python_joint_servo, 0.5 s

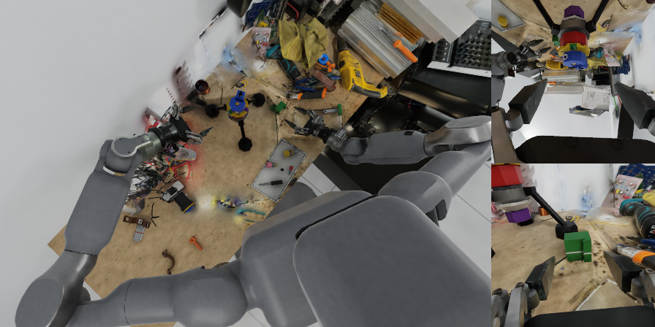R joints -38 22 -61 98 47 42 23, 405 -215 42, 83 49 -27, 51 -86 0, 67. L joints -28 -19 75 -105 122 -8 -41, 459 121 265, 22 -80 -56, 97 24 5, 87. Camera 172 95 1094, 11 -5 -99, -39 -92 0
right.servo_j([-0.672, 0.376, -1.065, 1.709, 0.821, 0.725, 0.400])
right.gripper.move(0.067)
left.servo_j([-0.488, -0.331, 1.307, -1.840, 2.129, -0.145, -0.713])
left.gripper.move(0.087)

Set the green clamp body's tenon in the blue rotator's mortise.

right.servo_j([-0.671, 0.411, -1.055, 1.681, 0.834, 0.723, 0.400])
left.gripper.move(0.088)
